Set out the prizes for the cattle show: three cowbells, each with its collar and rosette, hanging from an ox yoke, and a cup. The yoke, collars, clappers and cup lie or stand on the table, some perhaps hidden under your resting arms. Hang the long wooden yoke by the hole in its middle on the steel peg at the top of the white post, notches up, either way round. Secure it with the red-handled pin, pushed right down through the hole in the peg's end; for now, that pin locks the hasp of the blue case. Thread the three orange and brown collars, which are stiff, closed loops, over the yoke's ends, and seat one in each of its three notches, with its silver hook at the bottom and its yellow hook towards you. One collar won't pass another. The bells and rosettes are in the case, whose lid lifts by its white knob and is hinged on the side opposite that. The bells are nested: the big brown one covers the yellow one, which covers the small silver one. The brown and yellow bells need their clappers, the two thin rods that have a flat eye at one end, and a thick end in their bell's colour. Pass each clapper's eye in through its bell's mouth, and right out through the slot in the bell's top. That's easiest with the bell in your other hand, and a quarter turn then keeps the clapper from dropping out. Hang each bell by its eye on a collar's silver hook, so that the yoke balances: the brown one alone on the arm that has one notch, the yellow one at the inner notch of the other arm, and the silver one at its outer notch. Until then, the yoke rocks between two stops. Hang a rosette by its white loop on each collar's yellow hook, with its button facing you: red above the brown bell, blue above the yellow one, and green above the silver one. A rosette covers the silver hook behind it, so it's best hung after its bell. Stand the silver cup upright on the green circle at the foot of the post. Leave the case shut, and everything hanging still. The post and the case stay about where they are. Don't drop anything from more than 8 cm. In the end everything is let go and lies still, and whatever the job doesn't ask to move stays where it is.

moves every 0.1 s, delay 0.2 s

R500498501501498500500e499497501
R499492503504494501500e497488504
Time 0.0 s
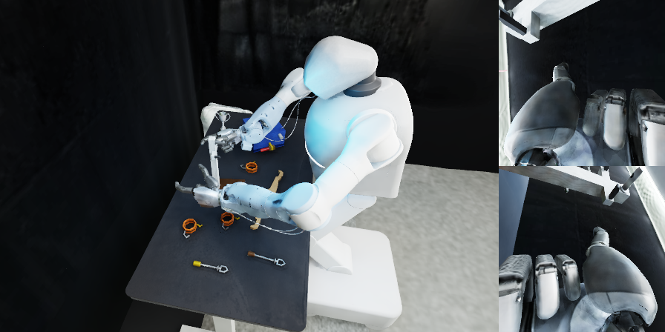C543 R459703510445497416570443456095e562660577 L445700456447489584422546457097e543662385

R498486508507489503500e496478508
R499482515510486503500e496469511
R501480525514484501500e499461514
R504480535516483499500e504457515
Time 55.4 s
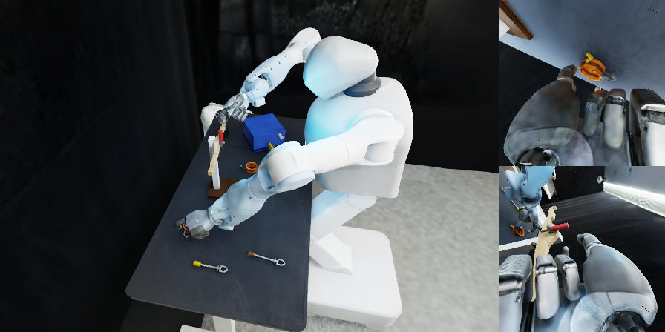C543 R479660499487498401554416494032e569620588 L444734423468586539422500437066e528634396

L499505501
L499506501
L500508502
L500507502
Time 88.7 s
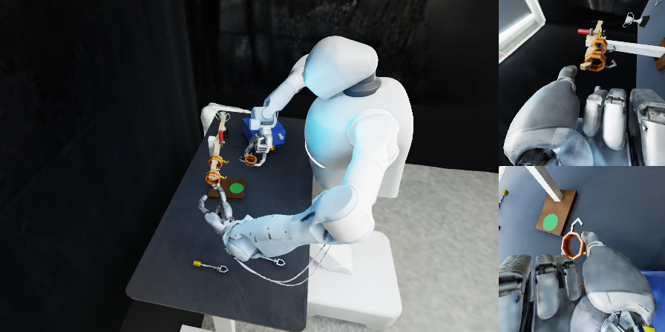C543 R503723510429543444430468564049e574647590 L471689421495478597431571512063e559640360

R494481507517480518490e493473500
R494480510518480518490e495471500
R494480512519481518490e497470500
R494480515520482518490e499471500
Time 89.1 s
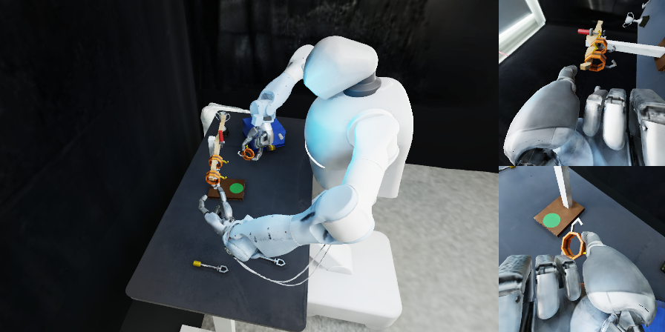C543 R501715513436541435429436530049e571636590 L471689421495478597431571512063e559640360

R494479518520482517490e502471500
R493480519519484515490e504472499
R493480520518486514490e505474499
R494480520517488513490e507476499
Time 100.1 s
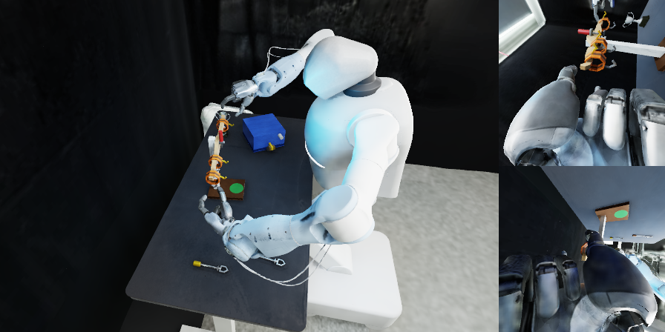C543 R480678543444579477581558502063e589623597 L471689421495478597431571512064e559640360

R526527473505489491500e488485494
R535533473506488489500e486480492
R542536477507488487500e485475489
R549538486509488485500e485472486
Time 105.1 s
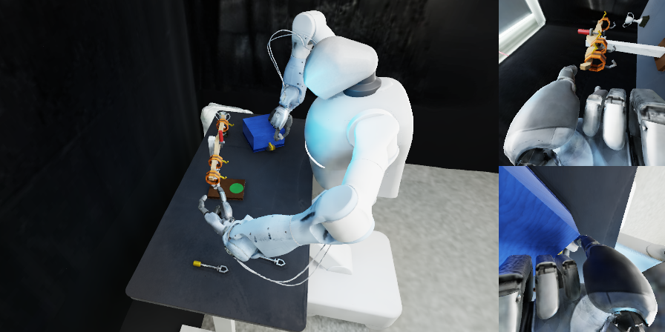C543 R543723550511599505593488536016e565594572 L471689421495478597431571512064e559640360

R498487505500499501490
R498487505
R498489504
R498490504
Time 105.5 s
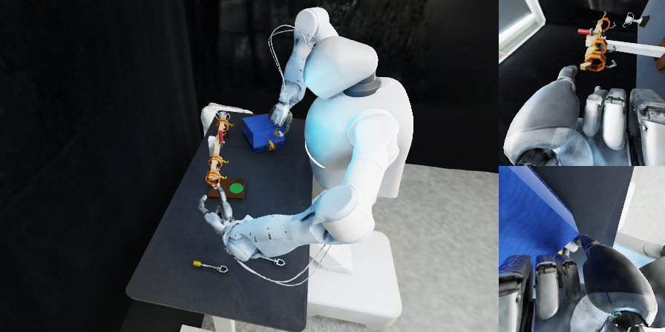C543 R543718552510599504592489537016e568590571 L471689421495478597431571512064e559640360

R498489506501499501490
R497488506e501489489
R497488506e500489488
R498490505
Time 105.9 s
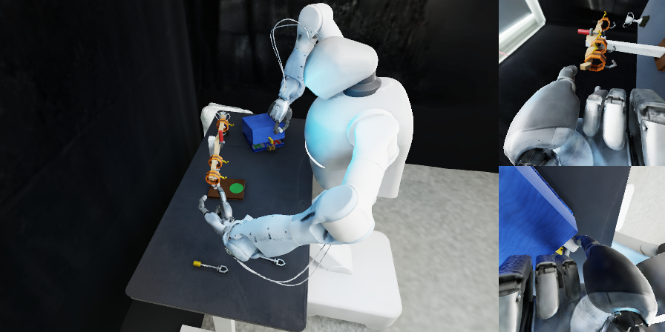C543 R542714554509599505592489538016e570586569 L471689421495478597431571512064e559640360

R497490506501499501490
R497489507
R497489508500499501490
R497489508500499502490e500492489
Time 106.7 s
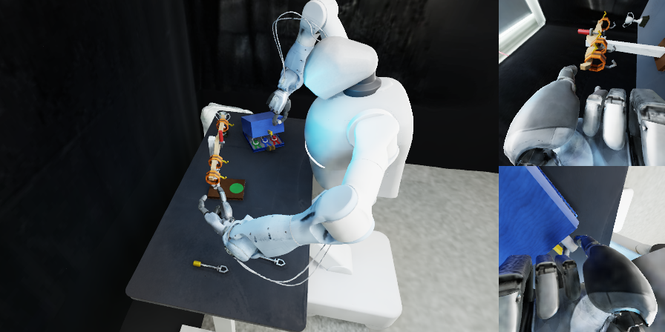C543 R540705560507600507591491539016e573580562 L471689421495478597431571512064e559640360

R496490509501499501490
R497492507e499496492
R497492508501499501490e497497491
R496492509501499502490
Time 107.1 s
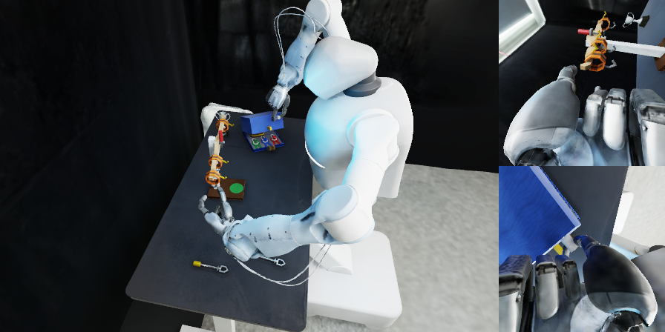C543 R539701564506599509591491540016e575577561 L471689421495478597431571512064e559640360

R496491510
R496491510501500502490
R496493508e499497494
R496493509502499501490e497498493
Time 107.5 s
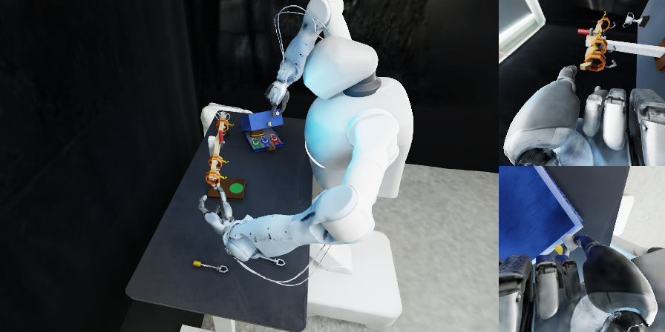C543 R537697568503599510591493541016e575576559 L471689421495478597431571512064e559640360

R496493510
R495493511501500502490
R495493511502500503490
R496494510
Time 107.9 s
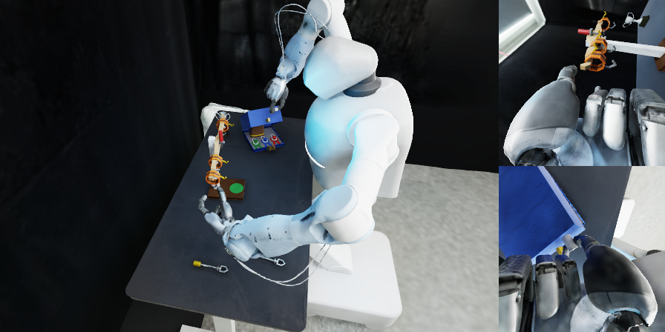C543 R536694572502599512591493542016e576575557 L471689421495478597431571512064e559640360

R496494510501500502490
R495494511502500502490
R495494512
R495494513502500502490
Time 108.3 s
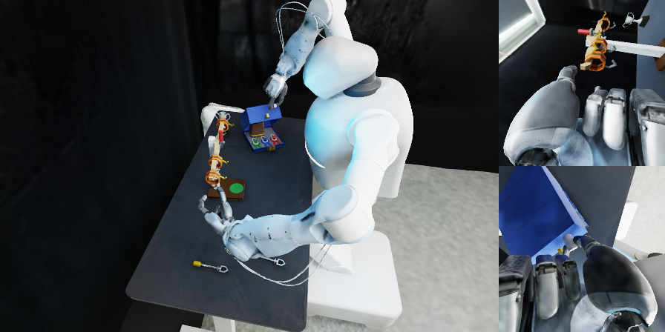C543 R535692576499599515590495542016e577575558 L471689421495478597431571512064e559640360

R496496510
R495496510502500502490
R495496512502500503490
R495496513502500503490
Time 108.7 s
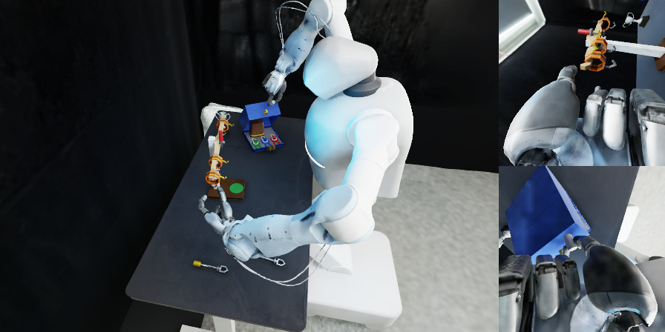C543 R533690581497598517590496543016e577575558 L471689421495478597431571512064e559640360

R494497513502500502490
R495497511502500502490
R496498511502501502490
R495499512503501502490
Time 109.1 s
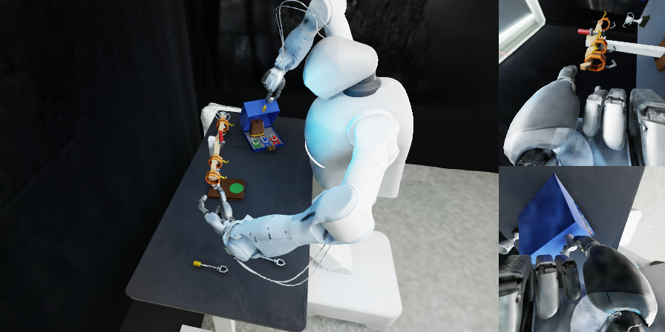C543 R531688586493598520590497544016e577575559 L471689421495478597431571512064e559640360

R494499513503500503490
R494499513502501503490e504503508
R496499510502501502490e505502508
R496500510502501502490
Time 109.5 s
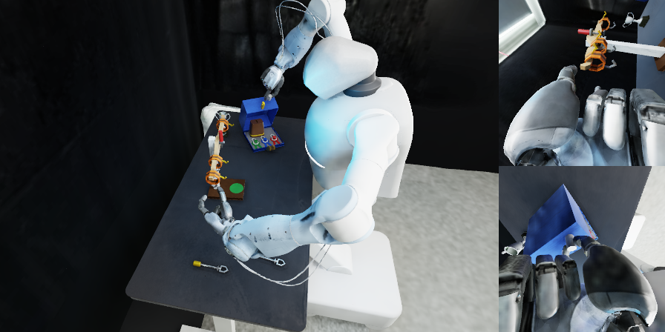C543 R529687592490596524590499544016e577576560 L471689421495478597431571512064e559640360

R495501512502501502490
R494501513503500503490
R495501512503500503490
R496502509e504503508
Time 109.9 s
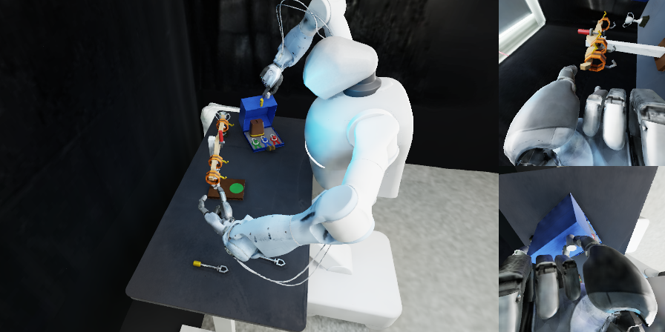C543 R527687597487595528590500543016e578577563 L471689421495478597431571512064e559640360

R496502510502501502490e505504510
R495503511503501503490
R495503511502500503490
R495504511502500502490
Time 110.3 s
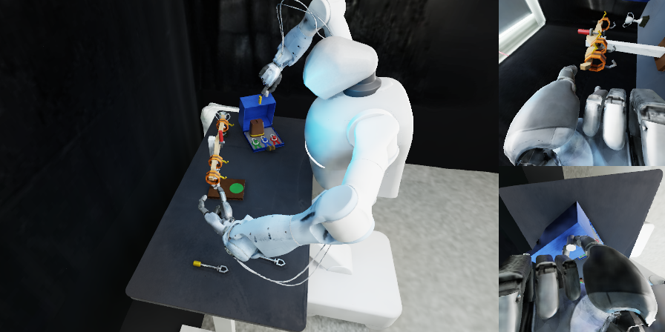C543 R525687602484593533590501543016e578578565 L471689421495478597431571512064e559640360

R497503508502500502490
R497503507502500502490
R496504508502500502490e503505508
R497505508502500502490e504505509
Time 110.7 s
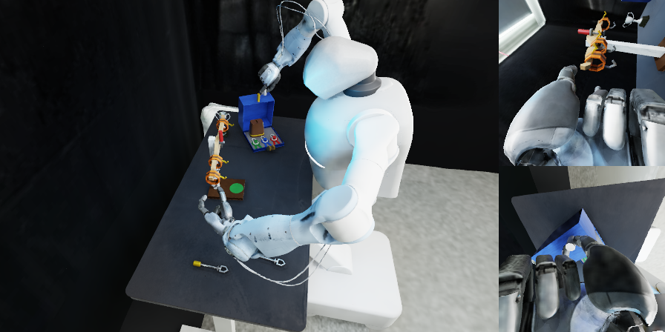C543 R524688607481591536591502542016e577580567 L471689421495478597431571512064e559640360

R497504506502500502490
R497504505
R498503505501500501490
R499503503
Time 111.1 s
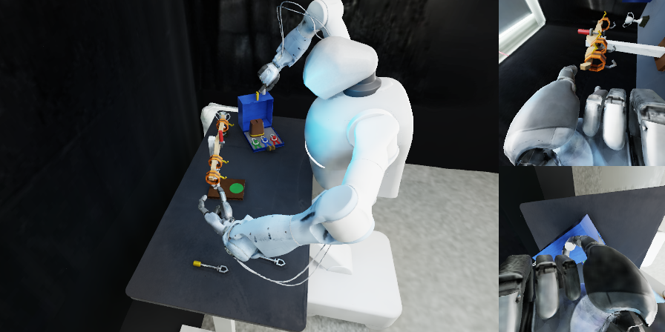C543 R522690611479589540591503542016e578582569 L471689421495478597431571512064e559640360

R498503503501499501490
R498503503502499501490
R499503503
R499503502501500501490e503503505
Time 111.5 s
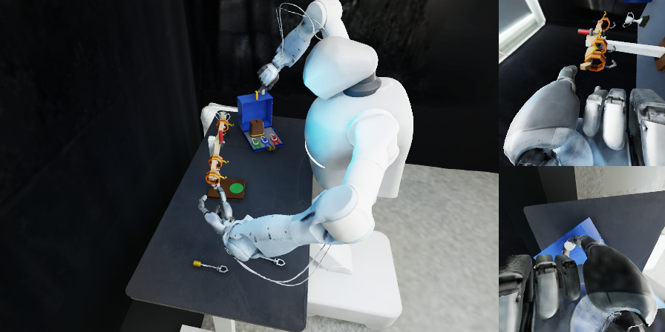C543 R522691613477588542591504542016e577583571 L471689421495478597431571512064e559640360

R499503502
R499503502500500501490
R499503501
R499502501501500501490
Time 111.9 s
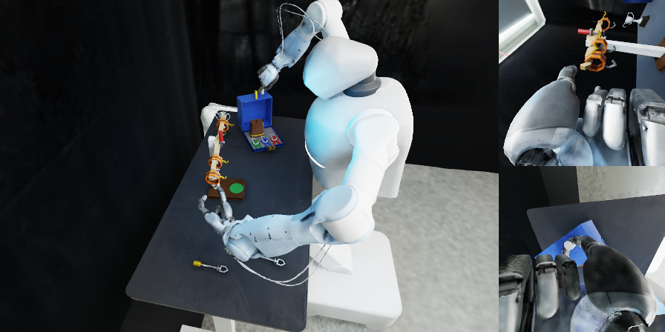C543 R521691615476587544591504542016e578584572 L471689421495478597431571512064e559640360

R499502501
R499503501
R499503501500500500490
R499502501501500501490
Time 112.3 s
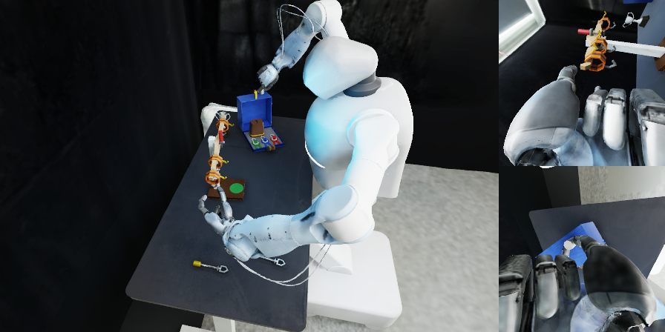C543 R521692617475586545591505542016e578585573 L471689421495478597431571512064e559640360

R499502501
R499502501
R499502502501500501490
R499502501
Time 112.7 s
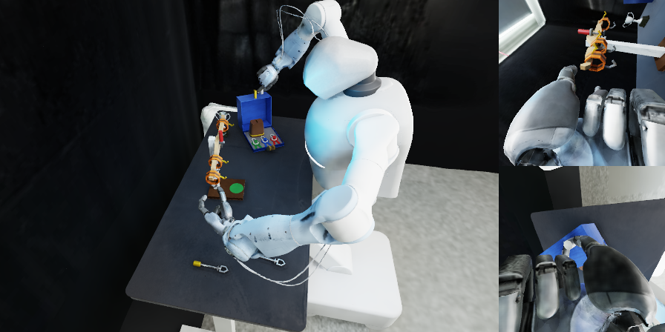C543 R520693618474585546591505541016e577585573 L471689421495478597431571512064e559640360

R500502500500499500528
R500501499500499500528
R500501498499500500518
hold
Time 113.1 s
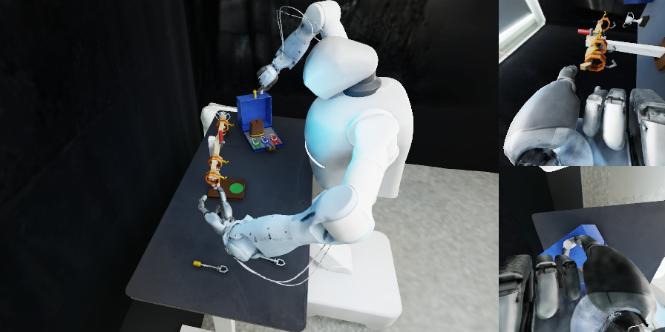C543 R520693618473584547591505542036e577586574 L471689421495478597431571512064e559640360

hold
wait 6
L500501502499501500500e498499501
L501506507495503497500e496496502
L502512512490505494500e493492503
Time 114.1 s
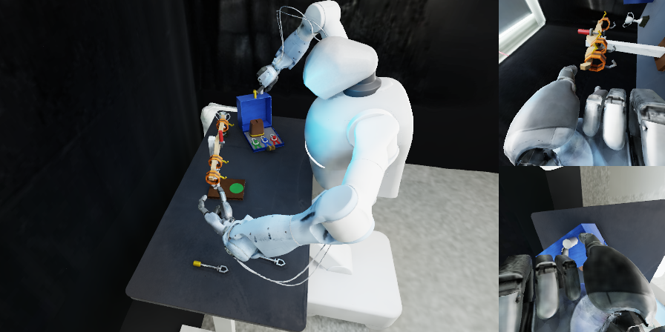C543 R520693618474585546591506542038e577586574 L471690421495478598431571512064e558639360

L502517514486507492500e490488505
L503520513482508490500e488484506
L505523507478507489500e488479507
L507522497476506488500e489475507
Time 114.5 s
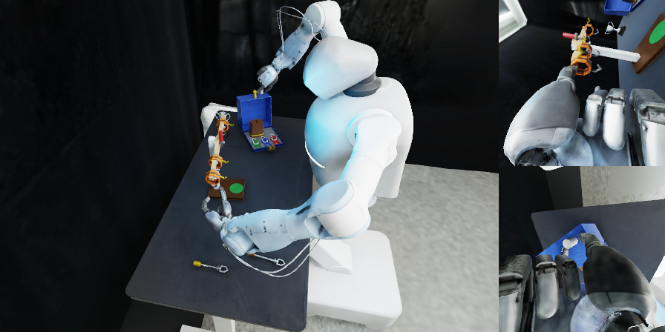C543 R520693618474585546591506542038e577586574 L473698426503500600442581502064e555634362

L507519486474505488500e491472508
L506515475473503489500e493470508
L506510466472501489500e496470507
L505504460474499490500e499471506
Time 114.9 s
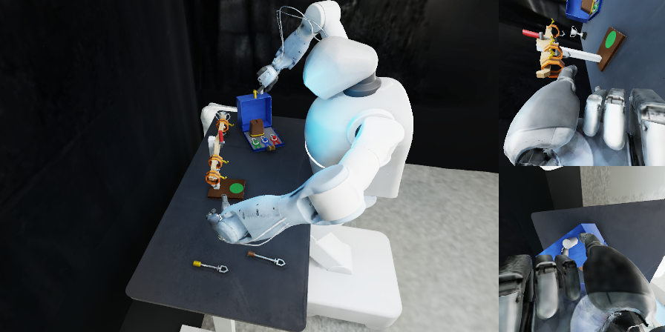C543 R520693618474585546591506542038e577586574 L477708420514537592457586472064e551624365

L505498458477498492500e501474506
L505495461481497494500e503477504
L504494469486497496500e503483503
L502495482492498497500e502490502
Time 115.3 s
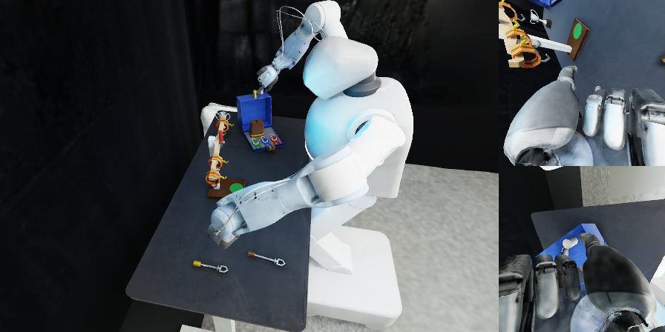C543 R520693618474585546591506542038e577586574 L480709403518565574469575441064e551613367

L500497494497499499500e500496501
hold
hold
hold
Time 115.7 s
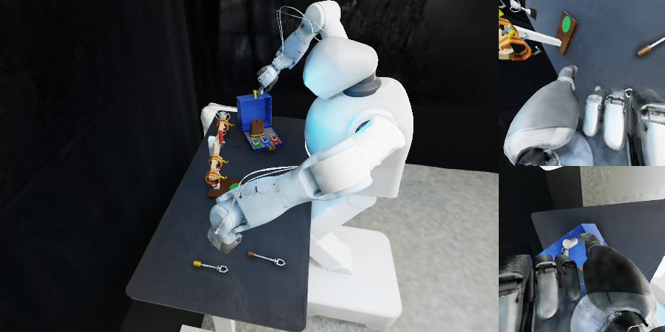C543 R520693618474585546591506542038e577586574 L480707398519570569472571436064e551609368

hold
L500502502499500500500e497499503
L503509509496500498500e491495510
L506518516492499497500e482492520
L511526519488499496500e476489531
L517530517485499495500e472488540
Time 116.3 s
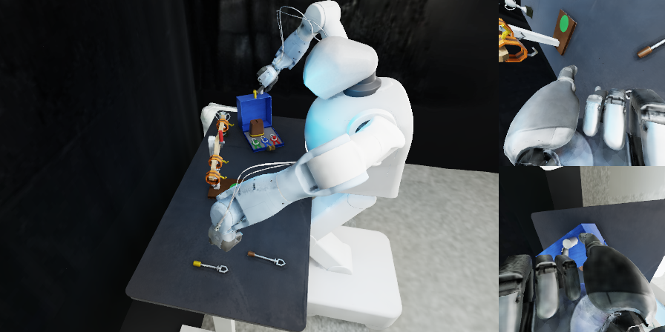C543 R520693618474585546591506542038e577586574 L481711402519574565474568431064e547607374

L523532510481498495500e471489548
L526530501477498496500e473491553
L527525492475499498500e477494556
L526518483475499500500e482497555
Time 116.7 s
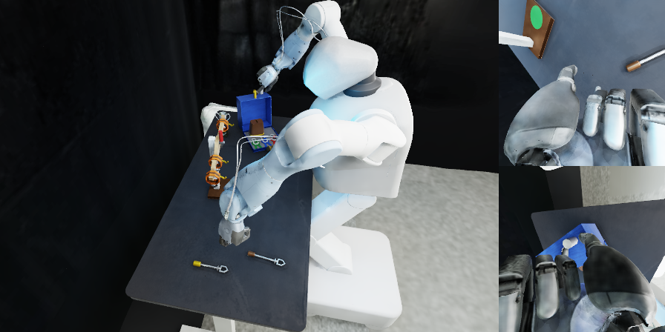C543 R520693618474585546591506542038e577586574 L490725406523588542481547414064e536603392

L522510478476499501500e487500552
L517502478479500502500e492501545
L512498482483501502500e496502535
L506498489490500501500e498502520
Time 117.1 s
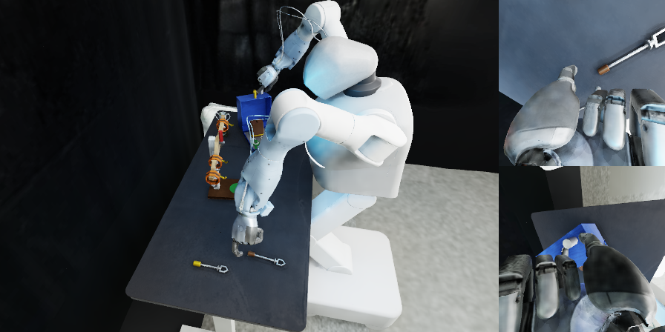C543 R520693618474585546591506542038e577586574 L500730397520597510482513403064e530602412

L502499496497500500500e499501507
hold
hold
hold
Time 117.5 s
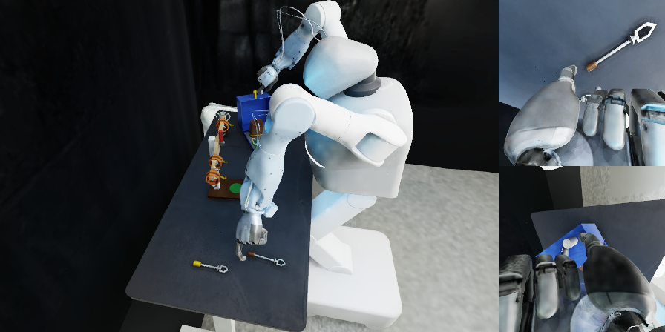C543 R520693618474585546591506542038e577585573 L501729394519598501482505402064e529603419

hold
R503497497502497496500e498496494
R513490489506488487500e493485478
R526479483512480476500e489476460
R538470484516477469500e489472447
R543463491518479468500e491476444
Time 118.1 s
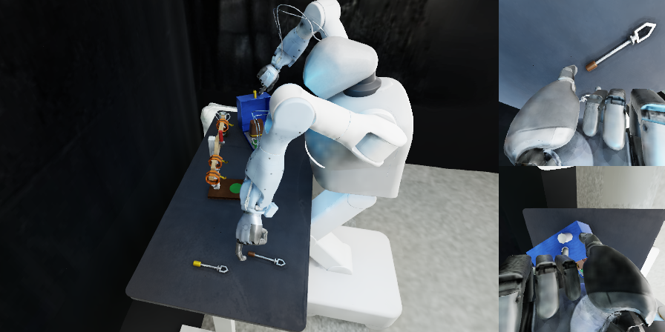C543 R526689613483585550581483556038e575581564 L501729394519598501482505402064e529603419

R539463497516484472500e495482450
R526474500510491483500e497491468
R510489500504497494500e499497487
R502498500
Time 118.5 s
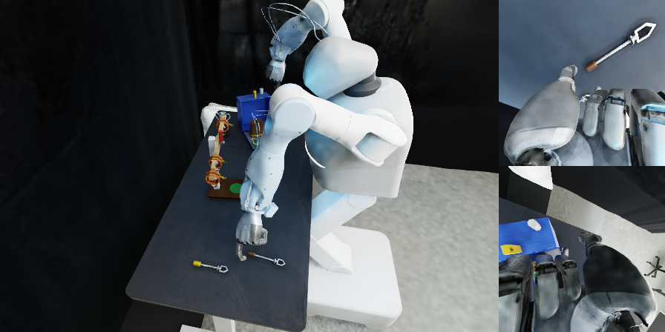C543 R542675611501576565551443565038e571573547 L501729394519598501482505402064e529603419

hold
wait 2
R497507495498500501500e500501504
R491525479490500505500e502504517
R483543458480501511500e506508532
